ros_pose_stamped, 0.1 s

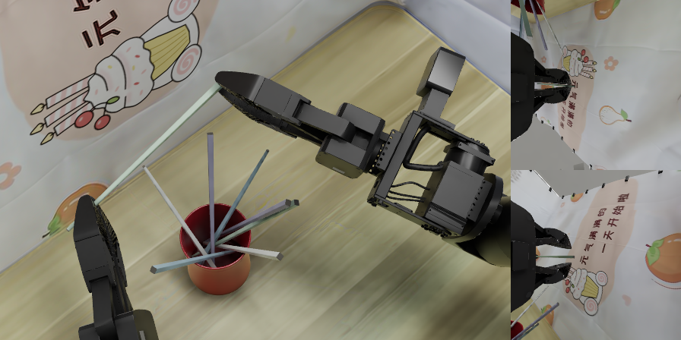R 466 -84 328, 95 28 14, 22 -26 -94, 35. L 495 95 281, 82 -52 25, -11 27 96, 3. Camera 166 218 949, 30 -35 -89, -76 -65 0
right_pose: {position: {x: 0.4658, y: -0.0841, z: 0.3283}, orientation: {x: -0.580, y: 0.302, z: -0.543, w: 0.526}}
right_gripper: {position: 0.0348}
left_pose: {position: {x: 0.4951, y: 0.0948, z: 0.2811}, orientation: {x: 0.510, y: 0.342, z: 0.320, w: 0.721}}
left_gripper: {position: 0.0032}

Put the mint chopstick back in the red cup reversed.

right_pose: {position: {x: 0.4756, y: -0.0793, z: 0.3275}, orientation: {x: -0.582, y: 0.298, z: -0.541, w: 0.530}}
right_gripper: {position: 0.0202}
left_pose: {position: {x: 0.4950, y: 0.0947, z: 0.2811}, orientation: {x: 0.511, y: 0.342, z: 0.320, w: 0.721}}
left_gripper: {position: 0.0000}
